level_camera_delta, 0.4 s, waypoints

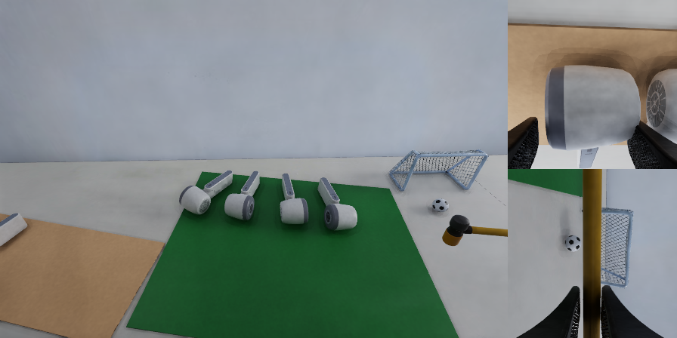R 453 311 255, -1 40 92, -1 -92 40, 13. L -554 412 270, 11 85 52, -98 0 21, 64. Camera 470, 1 59 81, 100 -2 0

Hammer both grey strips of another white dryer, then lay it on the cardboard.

R499501500500500500487 L503432503501513514501
